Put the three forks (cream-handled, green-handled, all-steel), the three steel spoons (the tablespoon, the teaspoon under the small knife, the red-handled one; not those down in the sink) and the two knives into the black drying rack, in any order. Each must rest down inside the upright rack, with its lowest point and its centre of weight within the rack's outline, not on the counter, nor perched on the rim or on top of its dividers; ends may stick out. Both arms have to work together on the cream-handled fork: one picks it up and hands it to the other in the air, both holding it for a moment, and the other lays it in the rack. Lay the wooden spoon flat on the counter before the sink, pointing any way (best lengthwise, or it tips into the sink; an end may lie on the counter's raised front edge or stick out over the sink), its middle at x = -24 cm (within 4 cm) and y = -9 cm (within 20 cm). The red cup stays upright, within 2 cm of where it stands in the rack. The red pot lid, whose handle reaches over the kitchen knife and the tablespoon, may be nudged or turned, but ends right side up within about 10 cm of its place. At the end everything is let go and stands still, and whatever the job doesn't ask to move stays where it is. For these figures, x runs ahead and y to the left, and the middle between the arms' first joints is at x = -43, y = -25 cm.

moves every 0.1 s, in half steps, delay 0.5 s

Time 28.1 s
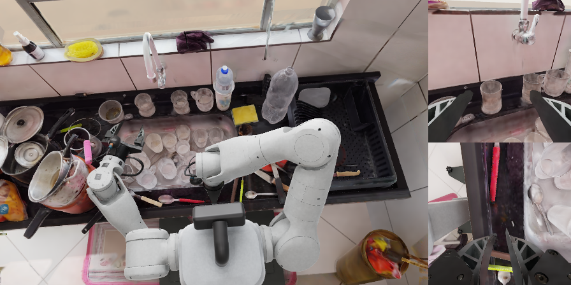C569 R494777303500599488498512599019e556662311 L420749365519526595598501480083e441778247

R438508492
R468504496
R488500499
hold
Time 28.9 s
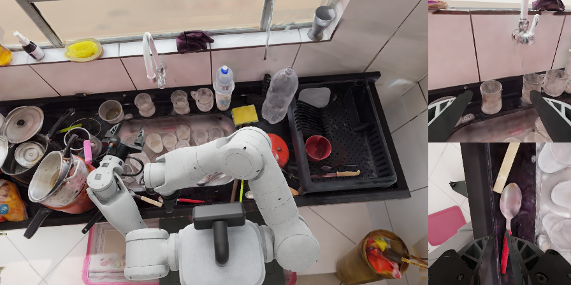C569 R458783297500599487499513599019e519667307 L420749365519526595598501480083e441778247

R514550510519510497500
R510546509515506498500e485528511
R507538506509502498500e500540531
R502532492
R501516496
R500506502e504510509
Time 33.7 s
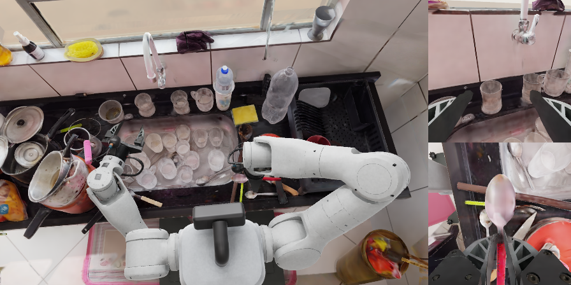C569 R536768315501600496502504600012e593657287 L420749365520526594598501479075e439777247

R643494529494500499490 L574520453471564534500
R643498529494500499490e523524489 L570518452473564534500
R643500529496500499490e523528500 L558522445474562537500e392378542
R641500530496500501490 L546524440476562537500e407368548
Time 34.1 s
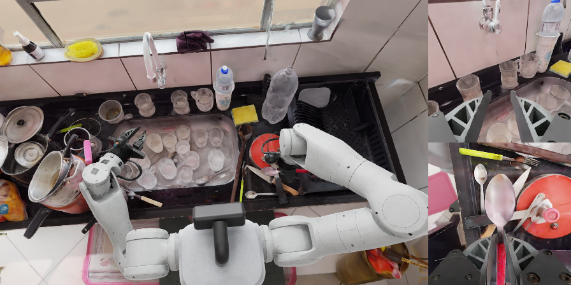C569 R564762321501600492499508600011e603658269 L432751359542541581587508452031e423771246

R643506529494502499490 L517538428478562544500
R646514527495500497490 L501540418482562545500
R629538521494500499490 L467544413491552543500
R613560519494500499490e512542557 L438550405496546540500
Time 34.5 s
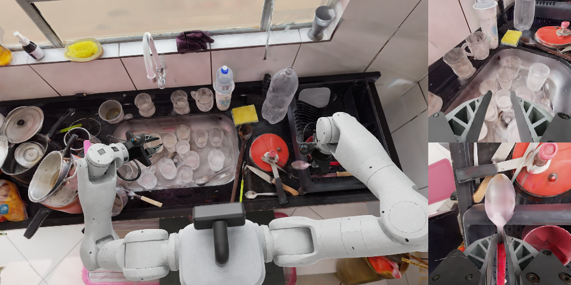C569 R593761327502599488496512599011e607662265 L449756348560566545553509415031e401754252

R568588509e509542552 L421556399498538539500
R531604502 L415560398499534535500e489272423
R507592496 L414560399497530534500e514266444
R503568497 L410556400495526536500e535326459
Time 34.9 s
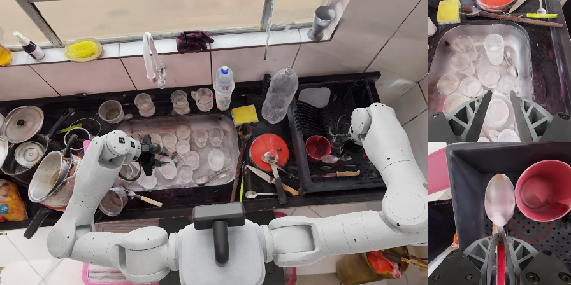C569 R621763333502599485493515599011e611668270 L453764331550586508507505400031e387730258

R502548499 L434536427497518526500
R503540497 L456522454499512518500
R504520499500500498514 L479510478500508508500
R504506499500500498512 L494502492
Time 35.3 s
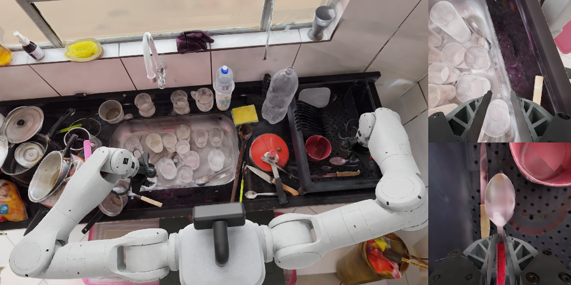C569 R632781335502599483493517598011e613677279 L439775313528596499477506403031e383702247

R504500501500500500509
hold
hold
hold
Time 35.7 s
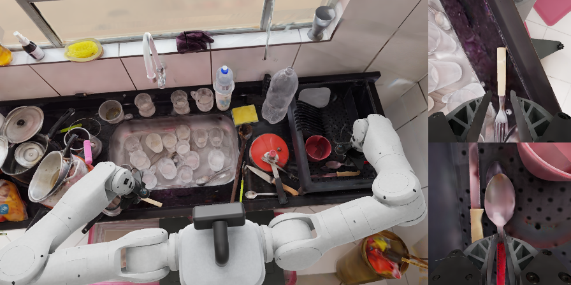C569 R632790335502599483493517598012e614682281 L428782301512599496464500407031e387680241

hold
hold
hold
hold
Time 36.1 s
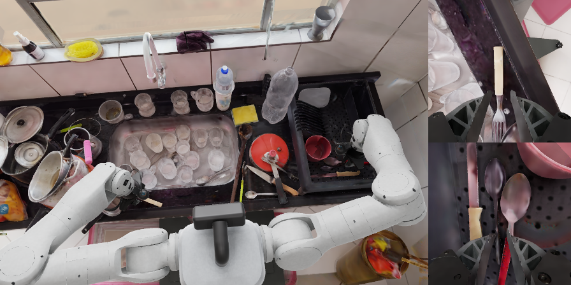C569 R633791335502599483493517598022e615682282 L427782300511599495464500407031e388679241

hold
L500526502500498500500
L499552504
L502558499499496498500
L505550495
L503540497
L503532497
L502518499
L502506499
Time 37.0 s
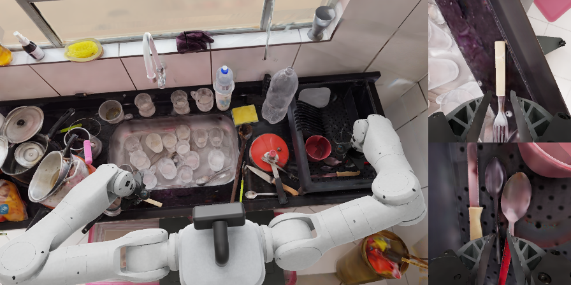C569 R633791335503599483493517598022e615682282 L426788301511599497464501407031e386683243

L500502500498500500470
L500502500500500500470
L500502500500500500485
L500502498500498500487
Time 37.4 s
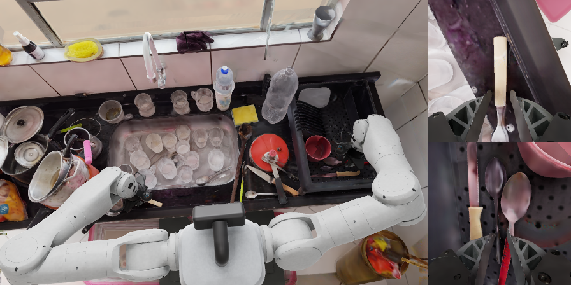C569 R633791335502599483493517598022e615682282 L427795301511599496465501406031e384688245

L500502498498498500487
L499500498498500500487
hold
hold
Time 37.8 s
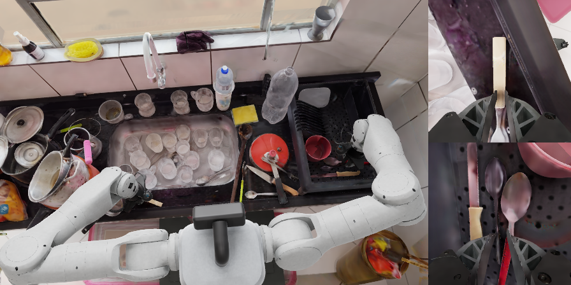C569 R633791335502599483493517598022e615682282 L427796301512599496465501406015e384689246

hold
hold
L506484501
L514466503
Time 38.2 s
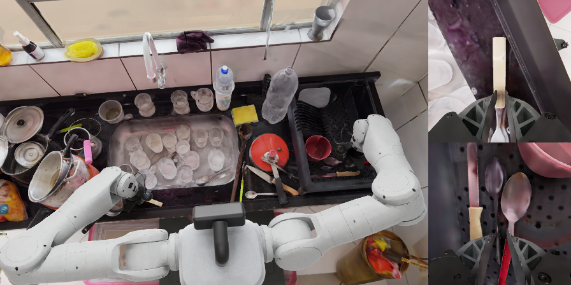C569 R633791335502599483493517598022e615682282 L427796301512599496465500406015e384689246

R498472500 L527450517
R498442500 L535446524
R487406501504492501500 L556448525500500502490
R476386498505484503500 L568452524493500502490
R442394493514462510513 L605474527488498497490
R456444493511470507513 L594486535495502497490
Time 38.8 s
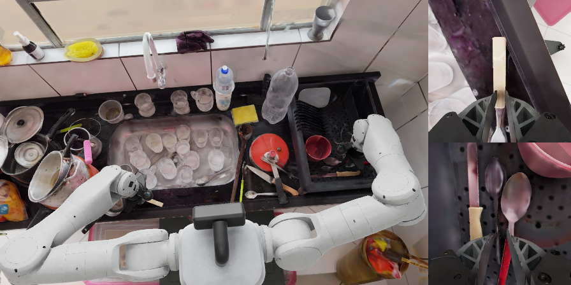C569 R633790334502598483493517598022e614681281 L429792300512599494466498406015e384691246

R443454489512464509507 L604488537485502509490e528478672
R412462481519442515500 L638488540487506511490e550474709
R389470482524430519500 L667486543492510514490e576472736
R385490474521428522500 L679482544509516513490e593466726
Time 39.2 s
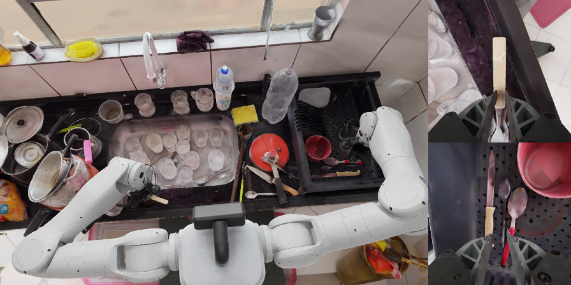C569 R628771334501599486483514597025e613673274 L437784302509599488468491406015e382708249

R386496477521428522500 L673480540523520508490e601468687
R384500476519430523500 L652478527533522494490
R382500476518430525500 L642482518533518486490
R382502476516428527500e532572488 L639484515535524478490
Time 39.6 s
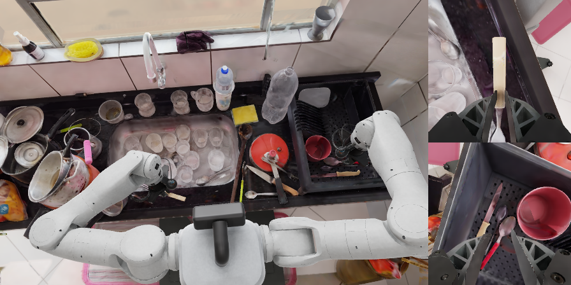C569 R613762332495600497449500586034e612668261 L455784304515597481469486406015e386717267

R377502472510426525500 L637482521539528471490e562512549
R429500488506460516500 L580488508523518483490e536504528
R420508473500444516500e434386572 L564490508521520481490
R386514460498424524500e458434590 L583484530533528469490
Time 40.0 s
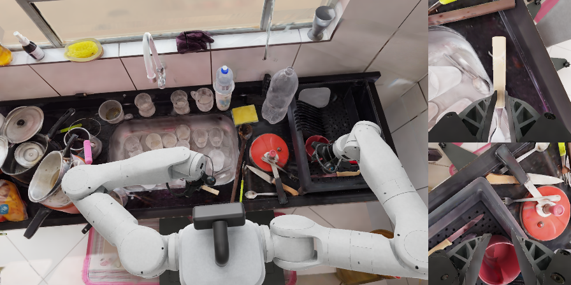C569 R590761327478598504414479546034e614672250 L488781311513599495461500408015e402714298

R379514456495420528500e480476594 L586484526534534463490
R387512458493426527500e495504592 L575484528534534463490
R423510472495450519500e499514568 L563488529532532465490
R455506489497472512500 L558488531532532465490
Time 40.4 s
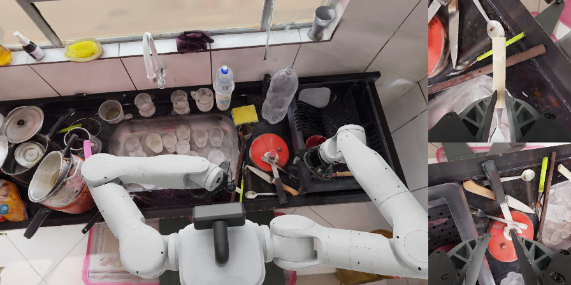C569 R574761325464593504407464512034e613671252 L510779315529595513449527418015e412717307

R480502497499488504500 L548490531529528468490
R492500500e476472514 L542492529526524472490
Re465458514 L531494523518518478490e497526487
R503502495 L520498518512514485490e501522490
